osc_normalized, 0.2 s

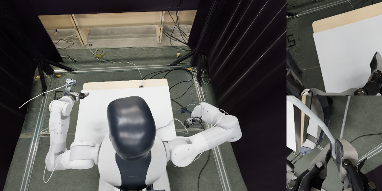R 272 -410 7, -12 33 -94, 39 -85 -35, 6. L 460 361 305, 80 -17 -58, -24 -97 -4, 126. Camera -166 -39 1319, 49 -3 -87, -5 -100 1

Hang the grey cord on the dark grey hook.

[-0.083, -0.009, -0.025, 0.072, 0.044, -0.207, 1.00, 0.000, 0.000, 0.000, 0.000, 0.000, 0.000, -1.00]
